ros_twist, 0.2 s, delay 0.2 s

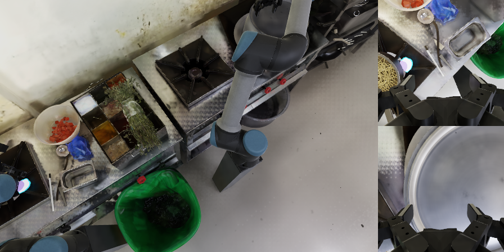R 584 -914 296, -1 -6 -100, -26 -96 6, 85. L 326 470 320, 1 -2 -100, -66 -75 1, 85. Camera -156 -51 1214, 34 -18 -92, -47 -88 0

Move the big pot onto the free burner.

right_twist: {linear: {x: -0.001, y: 0.001, z: -0.001}, angular: {x: 0.00, y: 0.00, z: 0.00}}
right_gripper: {position: 0.085}
left_twist: {linear: {x: 0.000, y: 0.000, z: 0.000}, angular: {x: 0.00, y: 0.00, z: 0.00}}
left_gripper: {position: 0.085}
